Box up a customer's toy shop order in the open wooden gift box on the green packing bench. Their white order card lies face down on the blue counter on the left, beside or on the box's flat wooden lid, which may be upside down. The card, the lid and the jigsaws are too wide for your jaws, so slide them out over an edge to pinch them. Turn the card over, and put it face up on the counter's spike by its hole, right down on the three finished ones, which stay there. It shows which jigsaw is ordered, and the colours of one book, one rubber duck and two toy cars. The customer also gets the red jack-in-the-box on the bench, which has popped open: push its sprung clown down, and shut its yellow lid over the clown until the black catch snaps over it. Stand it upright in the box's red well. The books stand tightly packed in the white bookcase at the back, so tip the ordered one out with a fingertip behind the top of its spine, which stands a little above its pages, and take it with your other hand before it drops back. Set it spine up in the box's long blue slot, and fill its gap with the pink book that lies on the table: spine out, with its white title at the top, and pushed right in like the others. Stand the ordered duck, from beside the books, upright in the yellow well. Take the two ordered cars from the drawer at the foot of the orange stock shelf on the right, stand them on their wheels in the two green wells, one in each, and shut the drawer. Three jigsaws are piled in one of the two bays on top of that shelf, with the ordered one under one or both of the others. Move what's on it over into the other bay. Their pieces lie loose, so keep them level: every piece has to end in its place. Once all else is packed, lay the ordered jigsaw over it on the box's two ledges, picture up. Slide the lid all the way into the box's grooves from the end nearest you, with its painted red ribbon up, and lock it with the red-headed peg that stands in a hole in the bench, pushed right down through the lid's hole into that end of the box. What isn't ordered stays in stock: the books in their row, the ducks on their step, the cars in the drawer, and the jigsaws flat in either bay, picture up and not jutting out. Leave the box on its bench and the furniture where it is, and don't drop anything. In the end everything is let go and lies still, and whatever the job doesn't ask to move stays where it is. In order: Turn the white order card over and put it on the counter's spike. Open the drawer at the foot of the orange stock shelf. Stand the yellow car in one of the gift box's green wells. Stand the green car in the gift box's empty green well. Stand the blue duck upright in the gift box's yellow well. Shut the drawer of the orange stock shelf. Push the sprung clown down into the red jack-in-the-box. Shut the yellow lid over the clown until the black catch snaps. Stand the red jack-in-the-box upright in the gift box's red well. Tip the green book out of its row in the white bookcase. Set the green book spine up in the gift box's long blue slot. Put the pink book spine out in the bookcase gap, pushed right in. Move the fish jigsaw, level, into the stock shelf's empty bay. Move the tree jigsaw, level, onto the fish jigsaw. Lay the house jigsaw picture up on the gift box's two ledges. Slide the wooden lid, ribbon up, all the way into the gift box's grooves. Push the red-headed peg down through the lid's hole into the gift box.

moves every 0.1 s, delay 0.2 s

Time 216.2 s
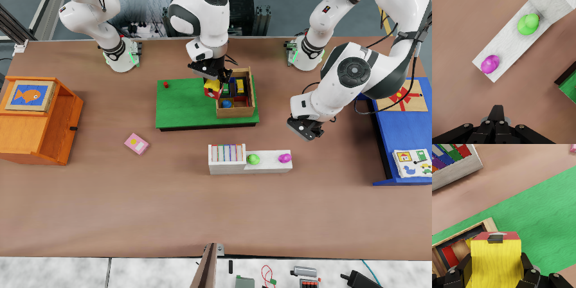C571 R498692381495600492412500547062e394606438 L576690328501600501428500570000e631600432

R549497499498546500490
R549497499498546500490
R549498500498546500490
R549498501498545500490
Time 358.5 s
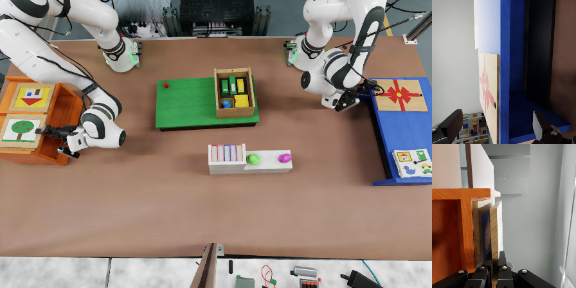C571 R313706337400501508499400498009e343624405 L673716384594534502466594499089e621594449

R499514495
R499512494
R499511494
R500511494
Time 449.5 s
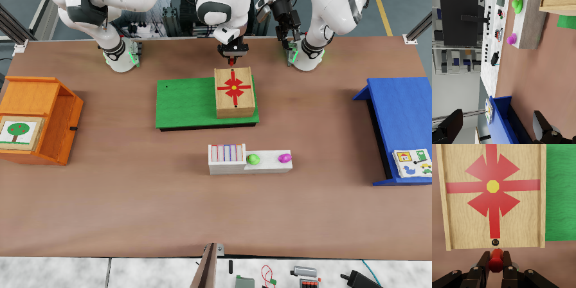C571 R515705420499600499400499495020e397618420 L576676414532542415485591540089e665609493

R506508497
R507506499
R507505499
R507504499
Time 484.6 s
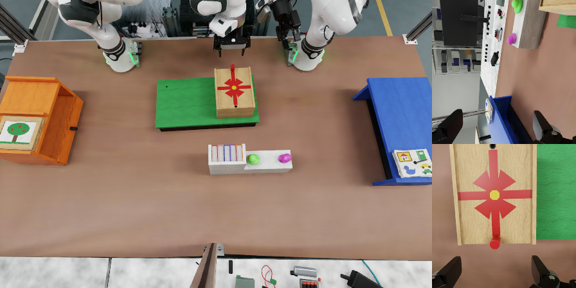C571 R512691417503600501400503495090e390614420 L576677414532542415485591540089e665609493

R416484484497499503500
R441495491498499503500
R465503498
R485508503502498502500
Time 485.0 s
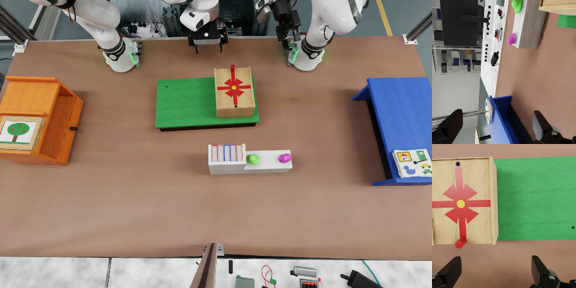C571 R486680410502600498400502495090e369603428 L576677414532542415485591540089e665609493

R495507506502498501500
R499505506502498500500
R500503505502498500500
R500502502
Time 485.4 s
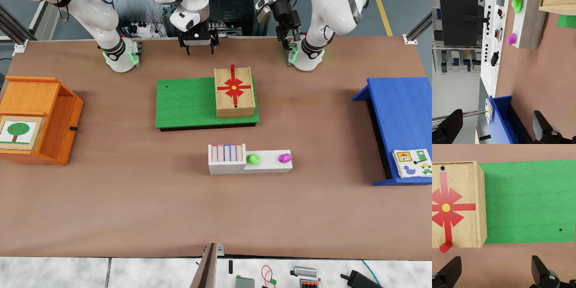C571 R482681411500600498400500494090e364602429 L576677414532542415485591540089e665609493

hold
R500501498
R500501498
hold
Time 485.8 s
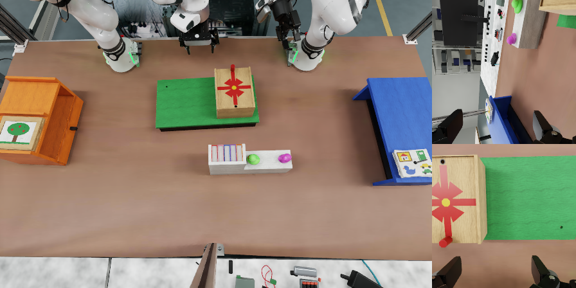C571 R482681412501600500400501493090e364602430 L576677414532542415485591540089e665609493

hold
hold
hold
hold
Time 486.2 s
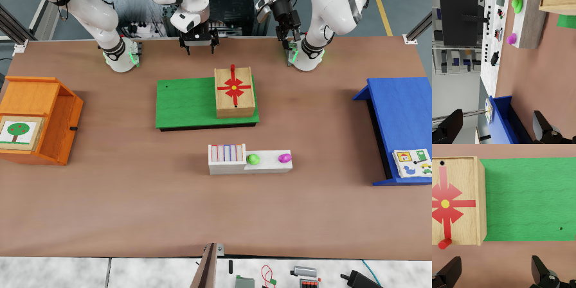C571 R482682411500600499400500493090e365601431 L576677414532542415485591540089e665609493

hold
hold
hold
hold
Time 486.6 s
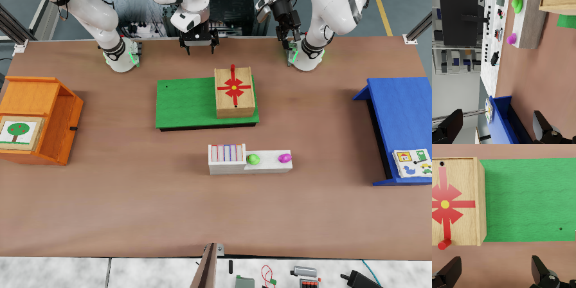C571 R482682411500600499400500493090e365601431 L576677414532542415485591540089e665609493

hold
hold
hold
hold
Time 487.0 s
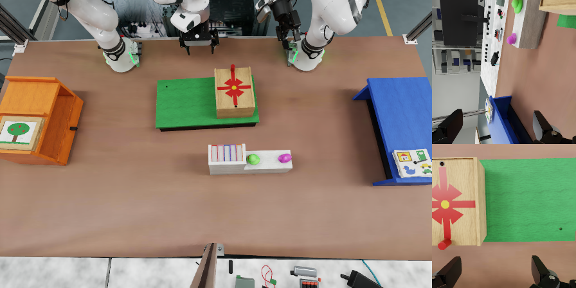C571 R482682411500600499400500493089e365601431 L576677414532542415485591540089e665609493

hold
hold
hold
hold
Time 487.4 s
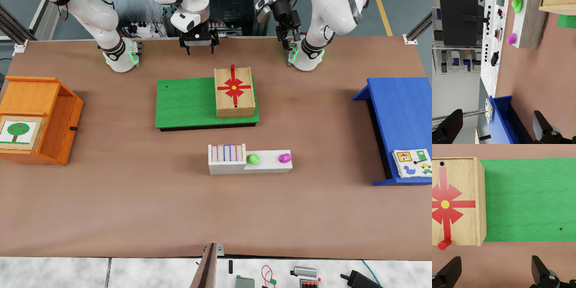C571 R482682411500600499400500493089e365601431 L576677414532542415485591540089e665609493

done
